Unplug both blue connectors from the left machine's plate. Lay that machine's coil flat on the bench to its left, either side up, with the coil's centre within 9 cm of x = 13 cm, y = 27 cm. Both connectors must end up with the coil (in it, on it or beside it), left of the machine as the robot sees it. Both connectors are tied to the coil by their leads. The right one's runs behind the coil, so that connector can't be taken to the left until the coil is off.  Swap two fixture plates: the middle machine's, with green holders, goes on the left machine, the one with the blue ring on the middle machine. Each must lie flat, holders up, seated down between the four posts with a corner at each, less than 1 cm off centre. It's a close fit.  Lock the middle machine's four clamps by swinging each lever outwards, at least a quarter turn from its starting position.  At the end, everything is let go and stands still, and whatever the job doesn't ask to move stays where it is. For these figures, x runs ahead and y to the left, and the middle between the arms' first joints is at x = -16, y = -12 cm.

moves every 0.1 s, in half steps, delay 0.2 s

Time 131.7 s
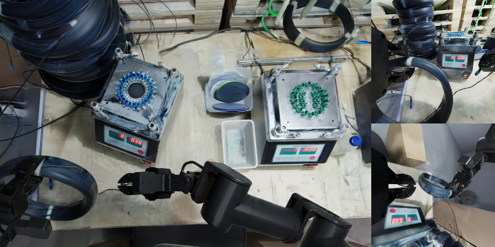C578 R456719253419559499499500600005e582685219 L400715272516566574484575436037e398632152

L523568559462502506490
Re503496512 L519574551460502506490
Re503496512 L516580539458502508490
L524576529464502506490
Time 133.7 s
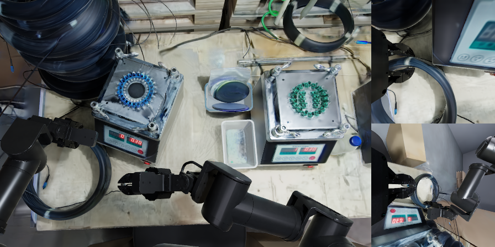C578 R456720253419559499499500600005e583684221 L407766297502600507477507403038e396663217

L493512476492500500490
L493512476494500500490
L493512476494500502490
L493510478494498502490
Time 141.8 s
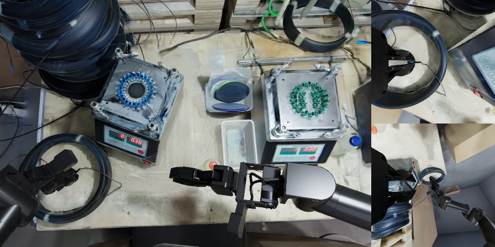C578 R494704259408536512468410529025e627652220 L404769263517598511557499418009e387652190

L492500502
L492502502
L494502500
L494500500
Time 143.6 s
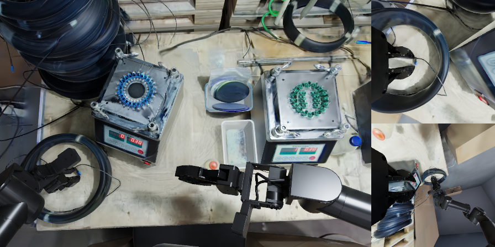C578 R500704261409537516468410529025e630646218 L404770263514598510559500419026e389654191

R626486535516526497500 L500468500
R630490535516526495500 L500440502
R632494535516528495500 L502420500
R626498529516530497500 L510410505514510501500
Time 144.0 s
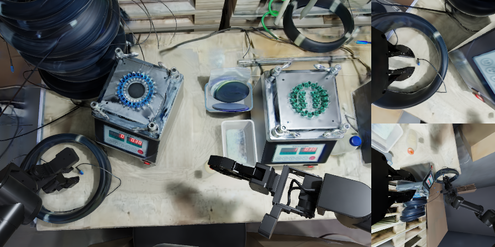C578 R523701269414535537472407524025e638628211 L404766263514599510559500419030e387651190

R621506523516534497500 L520412507526516503500
R611512516514550499500 L536416502544526506500
R603516510510564501500e500506496 L540412508561532509500
R590518497508568506500 L548416495562534507495
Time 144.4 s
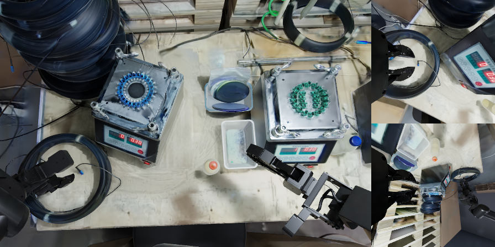C578 R549700277427529562476404517025e640615207 L406748266513596524552514416030e384640182

R586520497510566507500 L544416498563534509495
R586524497511568509500 L544420502563534509494
R586522501512568507500 L546422503560534507500
R580518504512566507500 L549434511558532507500
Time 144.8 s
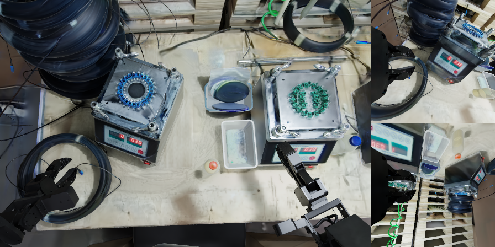C578 R571703280466521592487402517025e639623205 L416729270519576563528557423027e389632162

R577512510514564507500 L551444519557530509500
R550506529512542505500 L562456527546526507500
R527504547508520502500e481544485 L570462536538522504500
R513502549504508500500e488526493 L577468546536520502500
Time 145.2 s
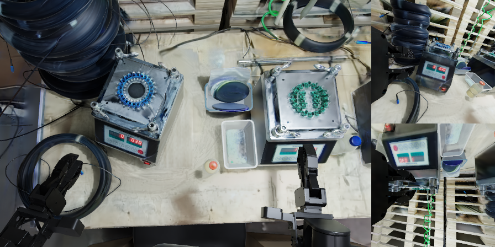C578 R588707280509513599498401513025e635641203 L426715273531545583508586450024e392630158

R506504542 L577478550534520504500
R499498526 L577482554534520504500
R499492514 L575482556534518504500
R496496504 L563488553526514503500
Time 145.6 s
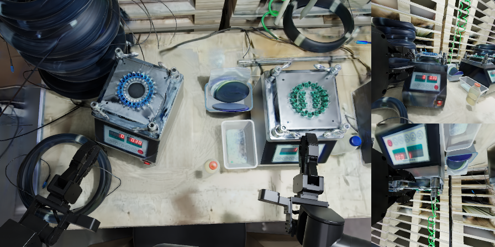C578 R591709288515511598499401511025e633646202 L441709282543524587500596474024e390639165

R496496504 L551492547516510501500
R496496504 L539496548508504500500
R498496504 L535500548
L528502543
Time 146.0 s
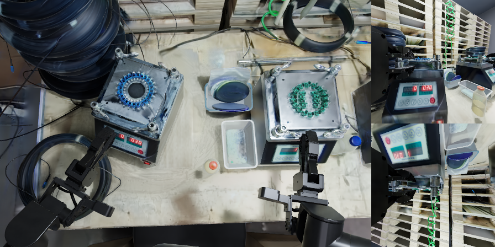C578 R591708289515511598499401511025e633647202 L452707292550511586496599489024e392651174

L524500537
L513500519
L506498506
hold
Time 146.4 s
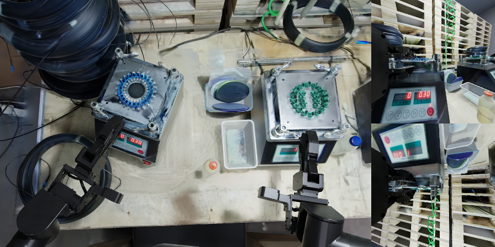C578 R591708289515510598499401511025e633647202 L457707300550511586496599490024e394657178

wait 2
R498500502 L502502502
R498500504 L504502506
R500500506 L504500508
L502500506
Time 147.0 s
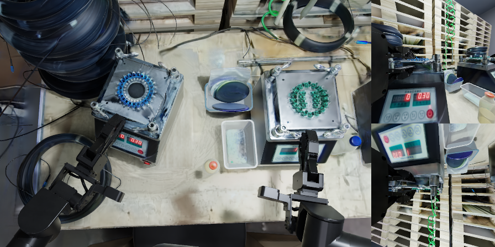C578 R591708290515510598500401510025e632647202 L458707301550510586496599490024e395658179

R500502502 L502500504
R500502504 L502500506
R500502506 L504500506
L502500504
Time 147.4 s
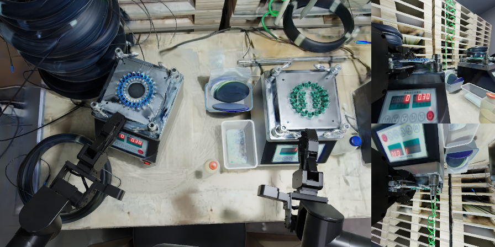C578 R591708291515510598500401510025e632647203 L458707302550511586496599490024e395659179

R500502504
R500504504
R502502504
R502502504
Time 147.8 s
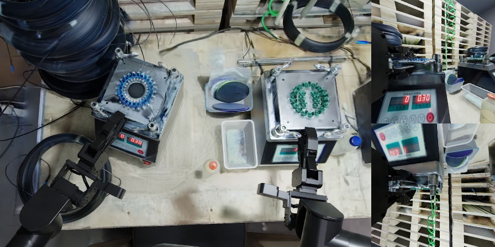C578 R590708292515510598500401510025e632647203 L458707302550510586496599490024e395660180

R502502506
R502502506
R500502504
R500502506
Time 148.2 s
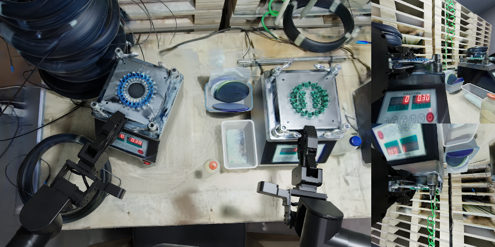C578 R590708293515510598500401510025e632648203 L458707302550510586496599490024e395660180

R500500500
R500500500
hold
hold
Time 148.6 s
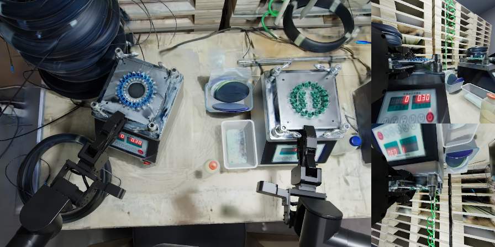C578 R590708293515511598500401511025e632648204 L458707302550510586496599490024e395660180

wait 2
R504494500498500500491 L500494500500500500493
R508486500498498500491 L500488500498500500493
R506480502498498498489 L500482500498500502490
R502480502498500498493 L498480500498500502493
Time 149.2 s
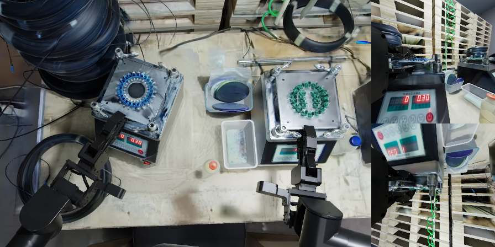C578 R590708293515511598500401511021e632648204 L459707302550511586496599489021e395659180

R500482502 L498480502
R500478506 L500474506
R501478510 L503474510
R499478514 L503474514502498500500
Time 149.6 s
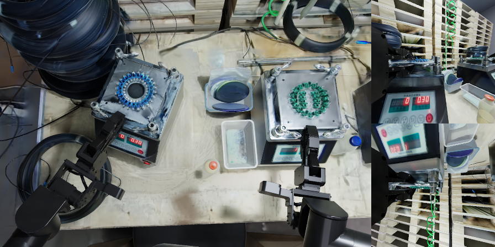C578 R591705293515513598499401514014e634645204 L459705302550514585495599487014e394657179

R501478522500500500500 L505478520
R502480528 L507478524502500500500
R502480530 L509480522
R502480530506500500500 L509482520
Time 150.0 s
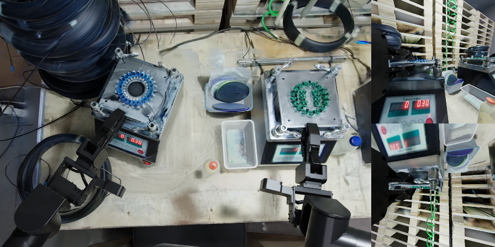C578 R591704294515516598499401516014e634643205 L459703304550515585495599486014e394658180

R501488518504500500486 L507486514504500500487
R501488512504500500486 L503490510502500500487
R501490510504498500491 L500490506502500500492
R498492508 L500490506
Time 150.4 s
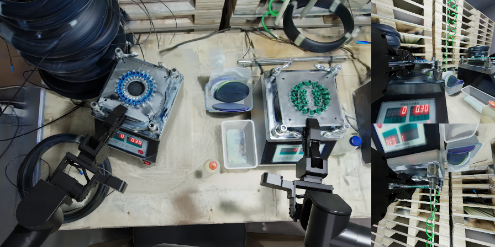C578 R591703298515515598499401516007e634643206 L461702306550515585495599485007e394659181

R498490508 L500488506
R500488508 L500488506
R500478508 L500476506
R500466506 L500466504
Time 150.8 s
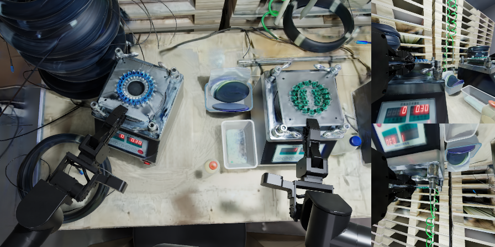C578 R591703298515515598499401515004e634643206 L461703306550515585495599485004e394659181

R500454506510500501497 L500452504510500495497
R498444506520500501497 L500442506520500493497
R496440508526500501497 L500438508526500493497
R496448508528500500497 L500444506526500493497
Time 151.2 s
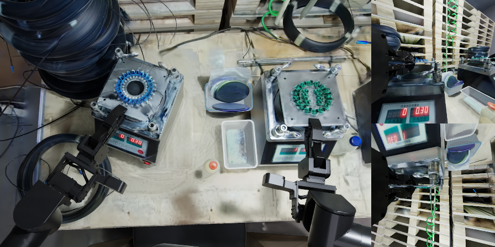C578 R592699297515514598499401514004e635641206 L461699306550514586496599487004e394658181

R498464508520500501497 L500462504518500495497
R498476506510498499497 L498476504510500497497
R498480506506498500497 L500480506
R498480506506500500497 L500478506
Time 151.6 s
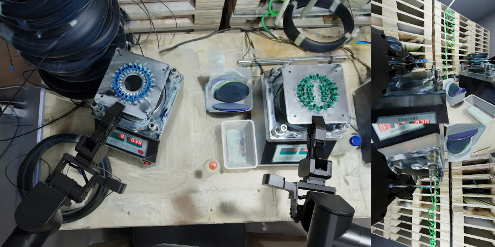C578 R592694298515503599500400503004e635642205 L461694306550503586499600497004e395659180

R496480506506500500497 L502478506
R496480506506498500497 L502478504
R498484506506498500497 L502482504
R498488504e500504494 L500488504
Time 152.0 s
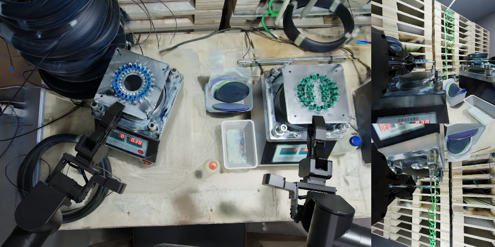C578 R592693298515503599500400503004e635642205 L461693306550502586499600498004e395659180

R500494504 L498494502
L500496502
R500504498 L500498500
hold
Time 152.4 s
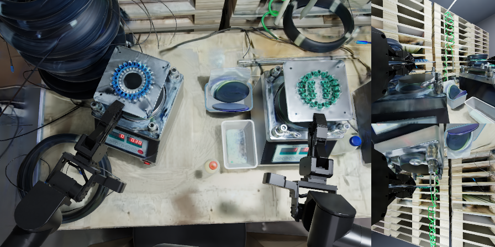C578 R591691299515500599500400500004e635642205 L461691307550500586500600500004e395659180

hold
hold
R484496499500496500497 L485500491
R468494498500492500497 L471498484
R434490494500484502497 L444498469
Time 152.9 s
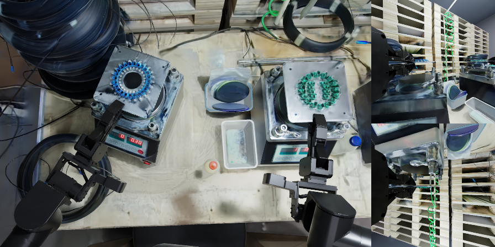C578 R591691298514500599499400501004e635642205 L460691306550500586500600500004e394658180

R411486493500480500497 L425498456
R391482490498474502497 L413500449
R383482488498472502497 L407504447
R381482488498472502497 L405504447496502502497
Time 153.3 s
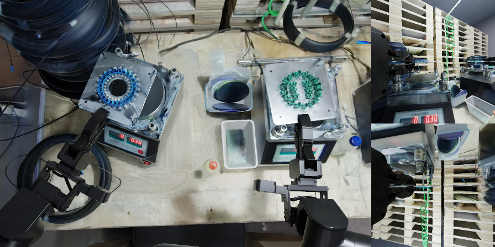C578 R578689298502500600498400500004e633645206 L449689300551499586501600501004e390649176

R379482491498472502497 L403504449
R380486497498470502497e477536517 L403502449
R380486503500470502497e475536515 L401500449
R384496508498468500497 L401500449
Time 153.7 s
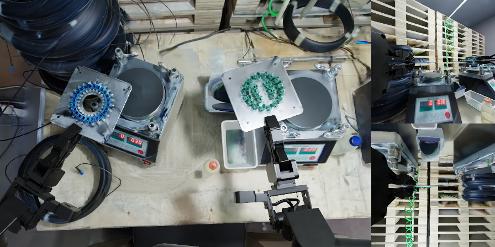C578 R554686296482502598498400502004e630650211 L432688289553499585500600501004e387637170

R383502514496464496497 L401500449
R383494522498460496497 L403500451
R385494530498458496497 L405500453498500502497
R388500538498458494497 L426500464
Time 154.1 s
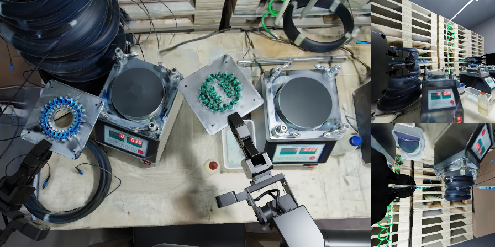C578 R530686298459506591496400504004e626654217 L414687278553499585500600500004e387630166

R390500544500460496497e479506549 L445502477
R390496548500460496497e471510552 L471500490
R394500548498460496497 L486502499
R402500547498464496497 L494500502
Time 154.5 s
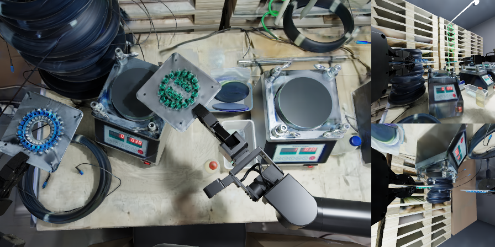C578 R507689304434511574491401506004e623654228 L402687272553500585499600500004e386627166

R404498545498466496497 L494500502
R428496534498474498497 L494500500
R449494525500484500497 L494500500
R477494515500494500497e483506515 L494500502
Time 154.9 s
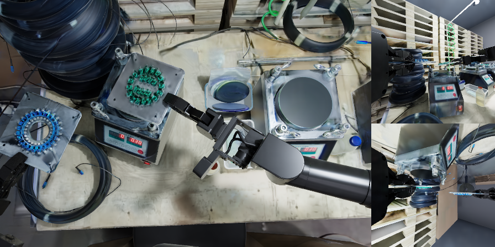C578 R488691311417515554486401506004e616655240 L402687272553501585499600500004e386627166

R488494505 L496498502
R494494500
R494496498
R494496496
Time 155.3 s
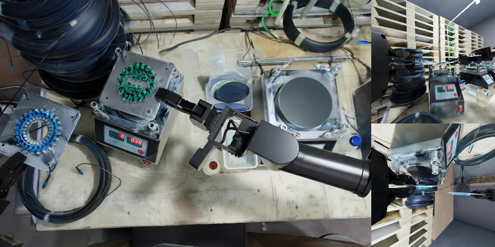C578 R484691314415516551484401504004e612655244 L401687272553501585499600500004e386627166

R496496496
R496496496
R496496498
hold
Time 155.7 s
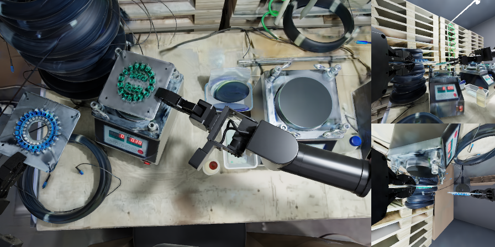C578 R484690314415516550485401505004e612655244 L401687272553501585499600500004e386627166

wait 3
R500504500
R498506500500500498497
R498510500
R500512502498500496497
R500512502
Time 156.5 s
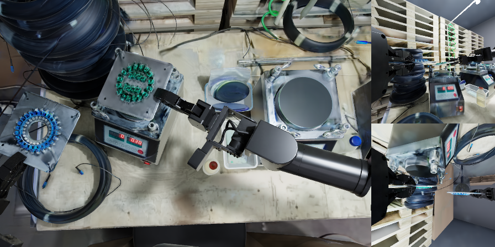C578 R483690313415516550485401505004e612656244 L401687272553501585499600500004e386627166

R500510502500500496497
R498508502500500496497
R500510504
R500510504500500496497
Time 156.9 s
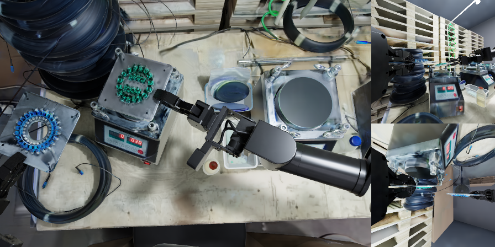C578 R483692313415518550483402507004e611656244 L401687272553501585499600500004e386627166

R500510504
R498510504500500494497
R498510504
R498508504500500496497
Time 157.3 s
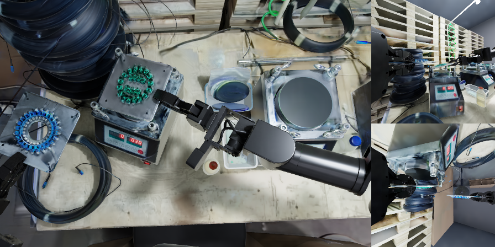C578 R483694313416521549480402507004e611656245 L401687272553501585499600500004e386627166

R500508504
R500510504500502496497
R500512504
R496510502500500496497
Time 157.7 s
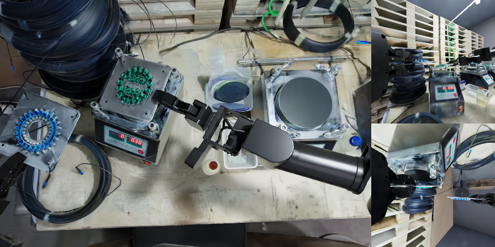C578 R482695314416523549478403508004e610656245 L401687272553501585499600500004e386627166

R498506500
R498504502
R498504504
R496504504
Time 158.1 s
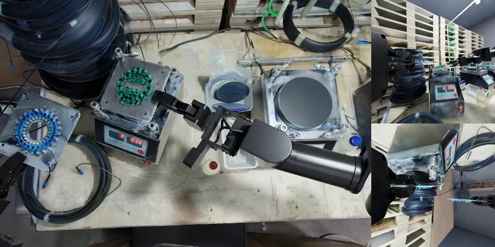C578 R481696314416524549477403509004e609656246 L401687272553501585499600500004e386627166

R498504504
R498504504
R498506504
R496504504
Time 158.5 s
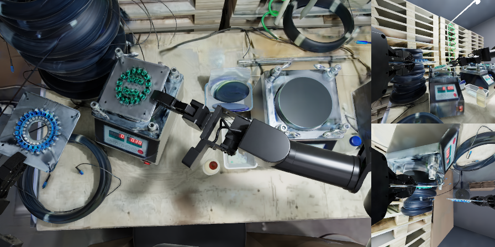C578 R481697314416524549477403509004e609657246 L401687272553501585499600500004e386627166

R496504504
R496504502
R500500500
hold
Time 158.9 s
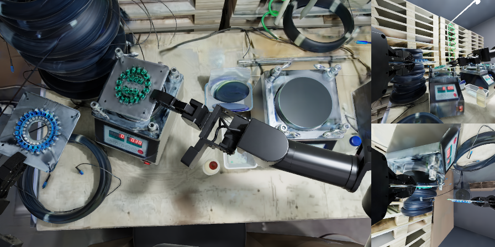C578 R480697315417525550477403509004e608657246 L401687272553501585499600500004e386627166

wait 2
R500504500500500500514
R500508500500500500505
R500514500500500500510
R500520500498500498506
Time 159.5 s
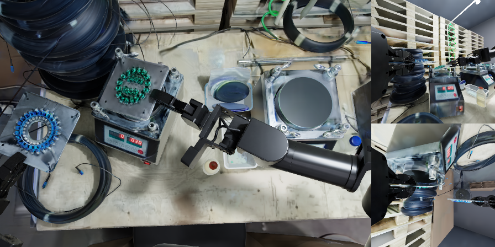C578 R480697315416524550477403508009e608657247 L401687272553501585499600500004e386627166

R502524500498500498517
R502524498498500496514
R502526498493502488509
R504528498491502480500
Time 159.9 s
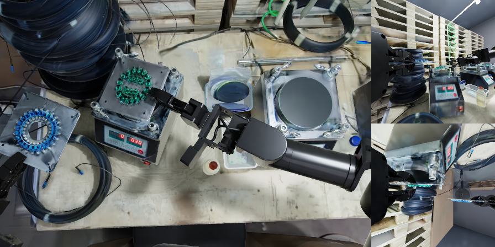C578 R479697315416523549478403507022e607657247 L401687272553501585499600500004e386627166

R502524498491500476500
R502526498491500474500
R506524496491500476500
R510520495491500480500
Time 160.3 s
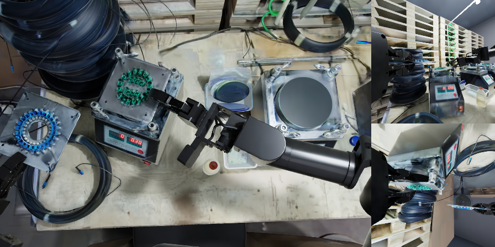C578 R480701315420536548465407512028e607656249 L401687272553501585499600500004e386627166

R520518493495500488500
R530516492
R534520490
R532522490
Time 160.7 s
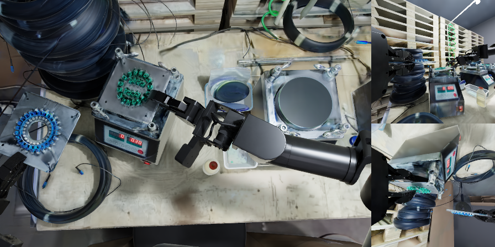C578 R481702314424545547457411515028e607654250 L401687272553501585499600500004e386627166

R528524490
R528528490e513506481
R531524488e517504477
R535520488
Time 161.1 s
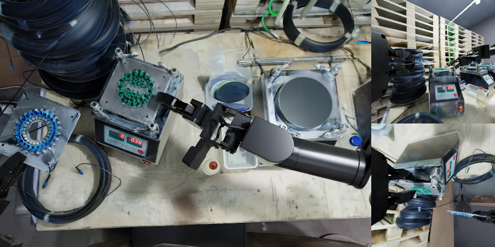C578 R485703313424545547457411514029e610653248 L401687272553501585499600500004e386627166

R530524490496502496500
R518526493494502496500
R510524493496502496500
R512526495496502496500
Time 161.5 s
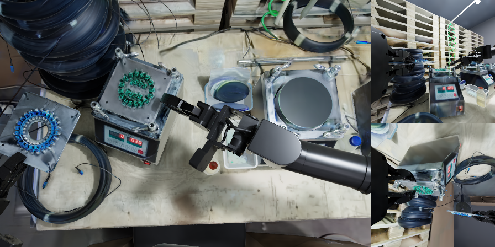C578 R489702312423544547457411514029e613653245 L401687272553501585499600500004e386627166

R512526495496502494500
R512526495494502494500
R508520498
R506512500
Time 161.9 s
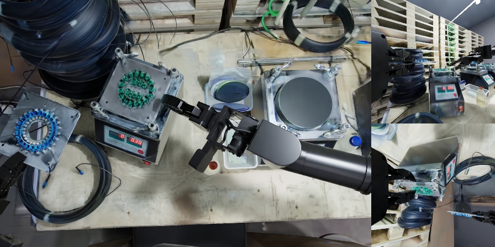C578 R489703311424545547457411515029e613653245 L401687272553501585499600500004e386627166

R504508498
R502504500
hold
hold
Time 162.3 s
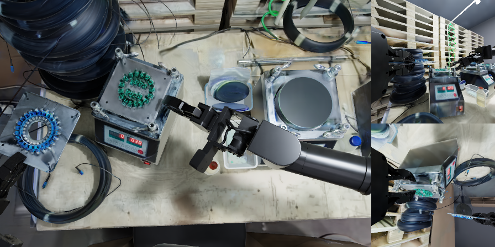C578 R490705311425546547456412516029e613653245 L401687272553501585499600500004e386627166

hold
R510492495 L514498505
R520486493 L529498510
R523472487504498508500 L559492521502502498497
R519460481507496516500 L580492530
R513458475507496522500 L596488533502506498497
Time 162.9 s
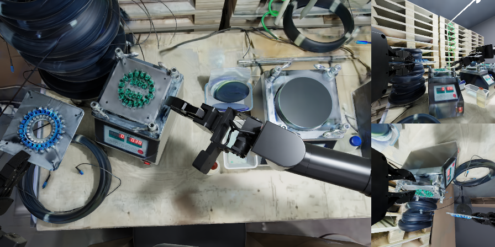C578 R492704310424545547457411516029e616652243 L405687273553501585499600499004e386628166

R505454476508496528500 L596486535502506498497
R502454472508494530500 L598486535
R504454472510494530500 L600486535502506498497
R505454474510494530500 L602486534502506498497
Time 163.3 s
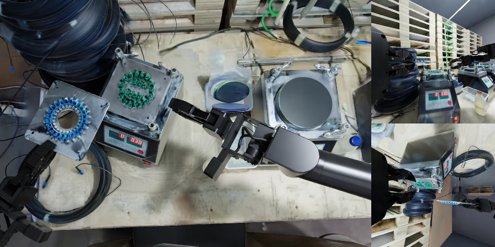C578 R494695306417529547472404509029e621649238 L422686280554501584499600500004e387630165

R505456474510494530500 L602486536502506498497
R505462480507496526500e505510478 L604486534502506498497
R505470482505498520500e503512480 L604486532502506498497
R503484490503500512500 L600486531502506500497
